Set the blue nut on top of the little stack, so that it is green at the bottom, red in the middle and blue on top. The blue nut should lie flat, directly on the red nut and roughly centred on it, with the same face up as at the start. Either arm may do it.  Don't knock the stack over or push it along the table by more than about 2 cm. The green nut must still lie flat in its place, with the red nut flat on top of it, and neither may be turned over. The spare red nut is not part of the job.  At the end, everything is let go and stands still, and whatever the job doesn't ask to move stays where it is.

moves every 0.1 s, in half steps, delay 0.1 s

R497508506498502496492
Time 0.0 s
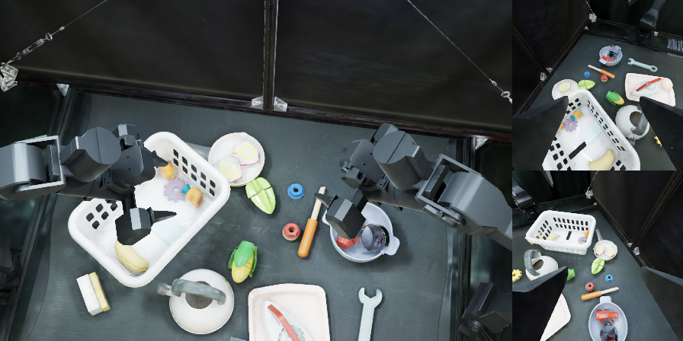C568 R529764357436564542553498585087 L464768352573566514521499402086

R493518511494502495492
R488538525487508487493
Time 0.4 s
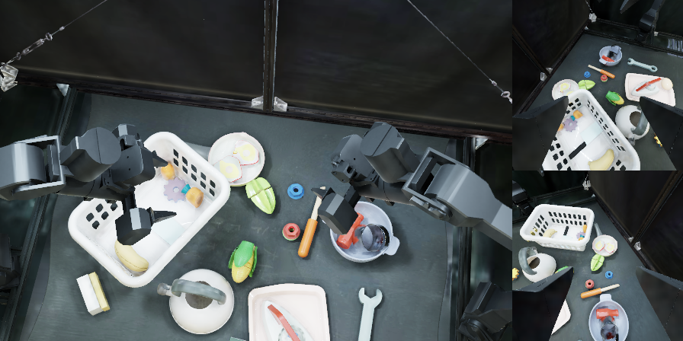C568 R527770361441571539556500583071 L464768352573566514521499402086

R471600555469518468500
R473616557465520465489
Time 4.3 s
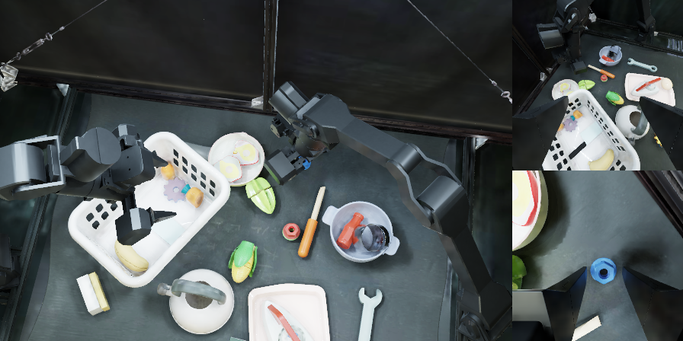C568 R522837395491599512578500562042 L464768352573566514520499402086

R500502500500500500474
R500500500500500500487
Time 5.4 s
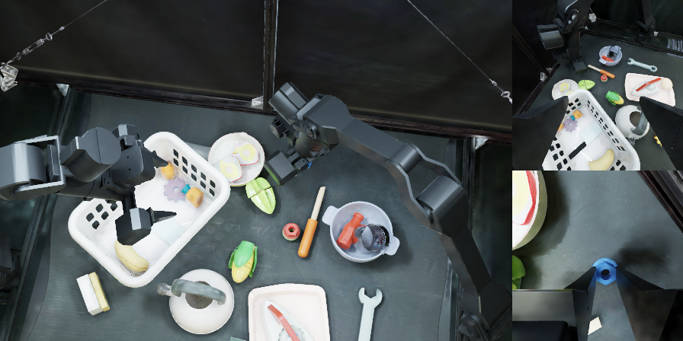C568 R522837395491599511578500562020 L464768352573566514520499402086

R500470496500494500500
R497456492500490500500
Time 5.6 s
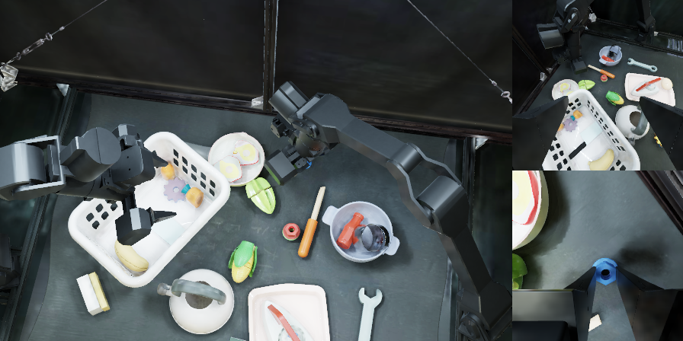C568 R522836395491599511578500563020 L464768352573566514520499402086

R494446472500488502500
R492444455500486502500
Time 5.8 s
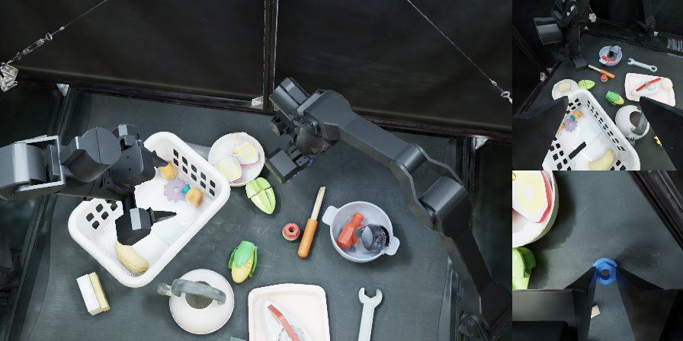C568 R522831394491599511576500566020 L464768352573566514520499402086

R490460427500482500500
R488474411500482500500
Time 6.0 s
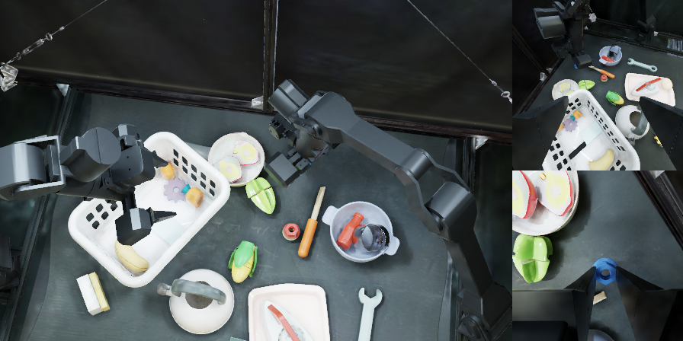C568 R521825389489599510572500569020 L464768352573566514520499402086

R486490401500482500500
R488498403500482500500
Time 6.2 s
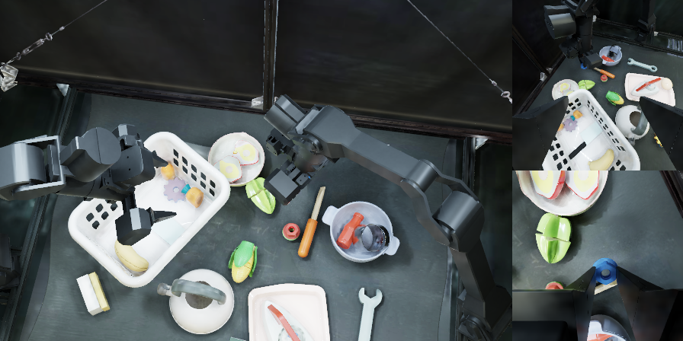C568 R520823379489599509567500574020 L464768352573566514520499402086

R488504411500482500500
R489504417500484500500
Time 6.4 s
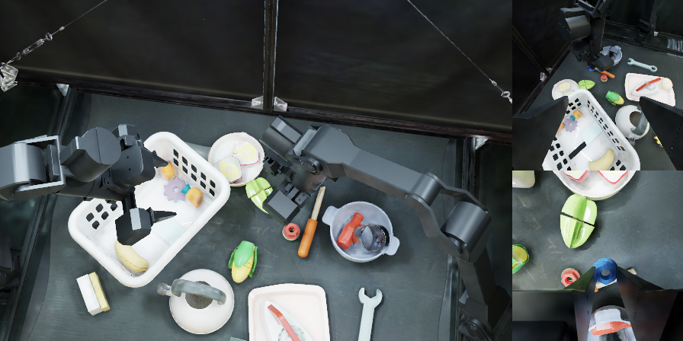C568 R519823369488599509562501578020 L464768352573566514520499402086

R490504433500488500500
R493504442500490500500
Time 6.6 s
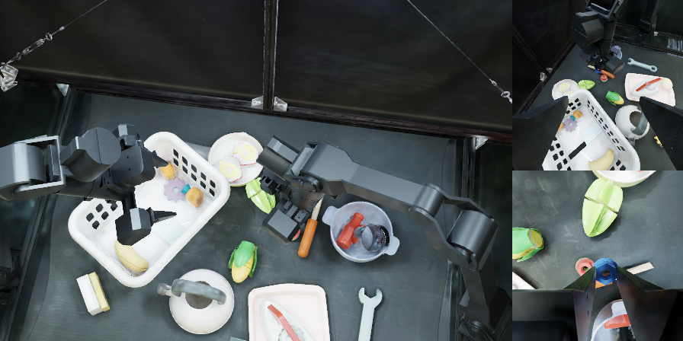C568 R517823362488599508558501582020 L464768352573566514520499402086

R495502464500492500500
R498502478
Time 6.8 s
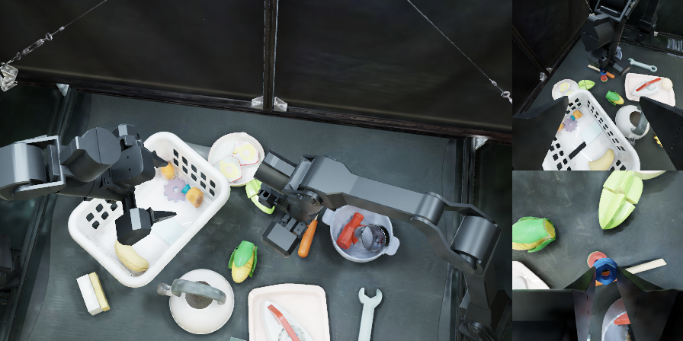C568 R517824357487599507555501584020 L464768352573566514520499402086

R499500492
hold
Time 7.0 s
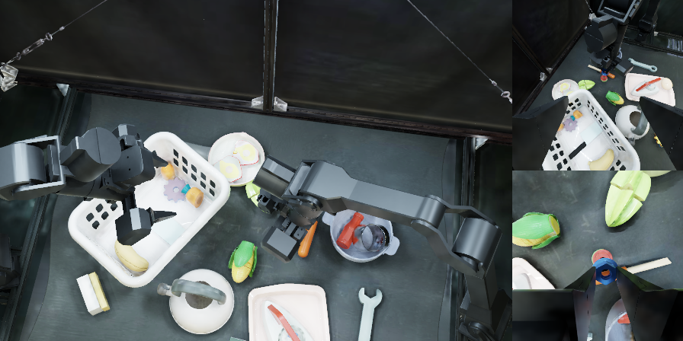C568 R517824355488599507554501584021 L464768352573566514520499402086

hold
hold
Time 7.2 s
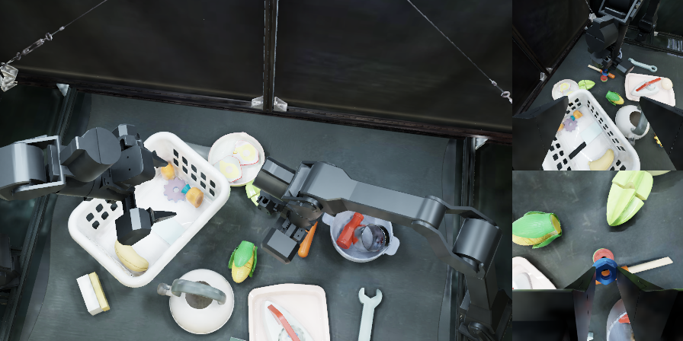C568 R517824355487599507554501584021 L464768352573566514520499402086

R494508502
R490518505
R490526505
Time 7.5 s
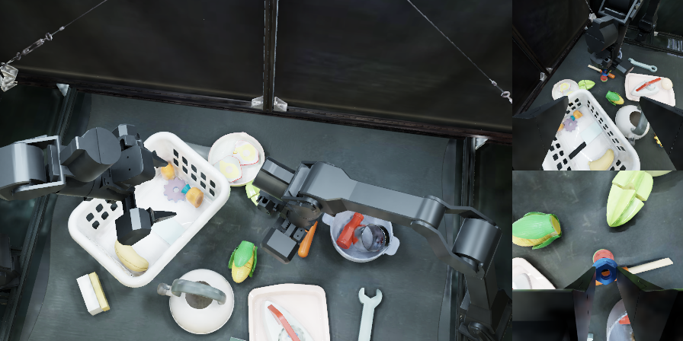C568 R516825355487599507554501584021 L464768352573566514520499402086

R496532502
R498526500
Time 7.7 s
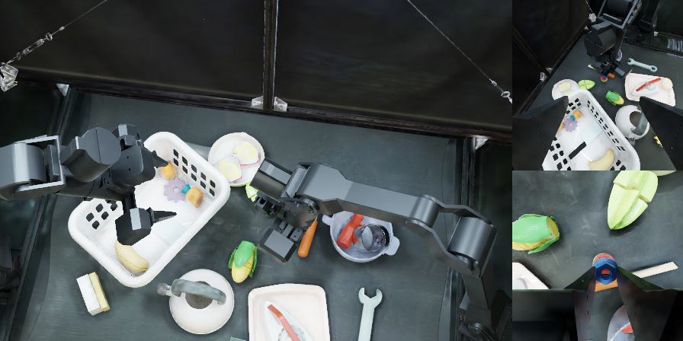C568 R515827355487599507554501584021 L464768352573566514520499402086

R500516500
R500506500
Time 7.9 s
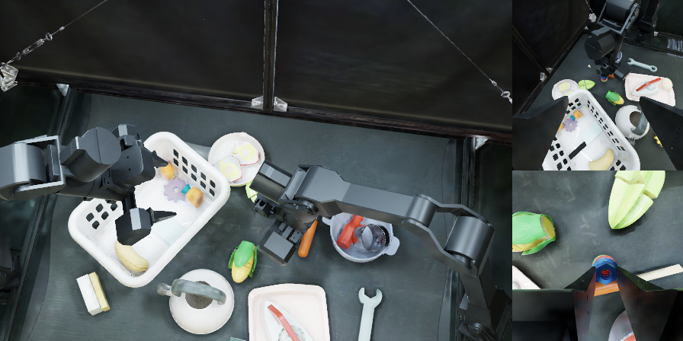C568 R515830355487599507554501584021 L464768352573566514520499402086

hold
hold
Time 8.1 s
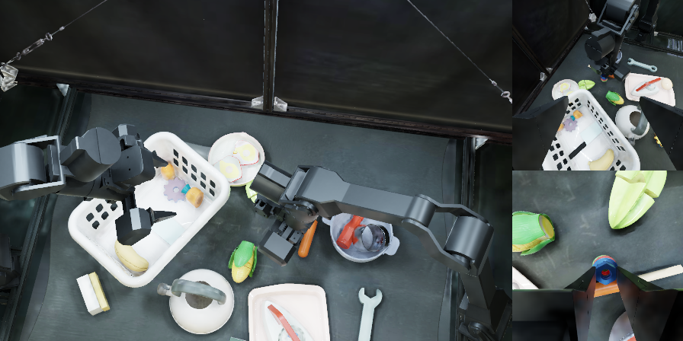C568 R515830355487599507554501584021 L464768352573566514520499402086

hold
R500502500500500500523
R500500500500500500523
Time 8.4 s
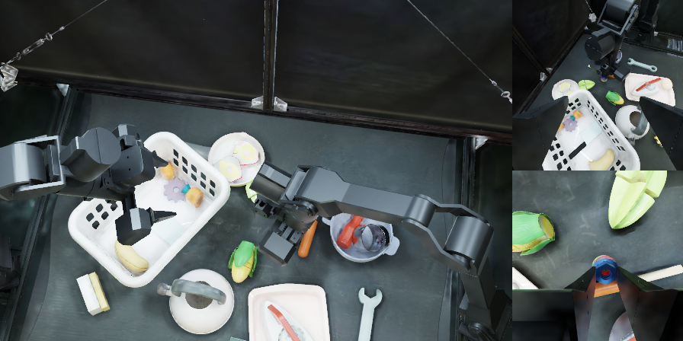C568 R515830355487599507554501584025 L464768352573566514520499402086

R500500500500500500514
hold
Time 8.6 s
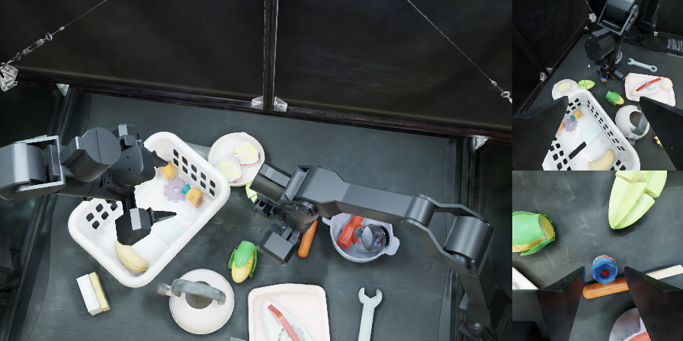C568 R515830356487599507554501584045 L464768352573566514520499402086

hold
hold
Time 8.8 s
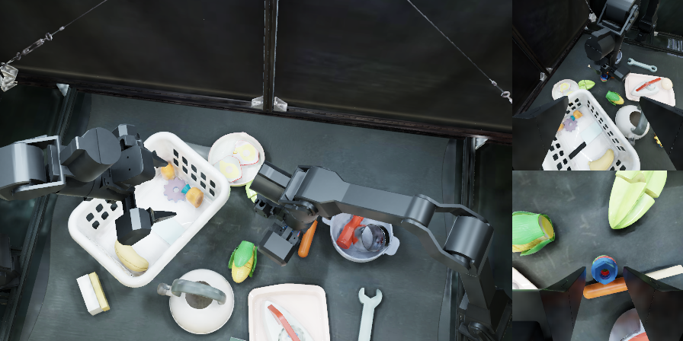C568 R515830356487599507554501584044 L464768352573566514520499402086

hold
R502490500502500502500
R500478500
R502456498505500508500
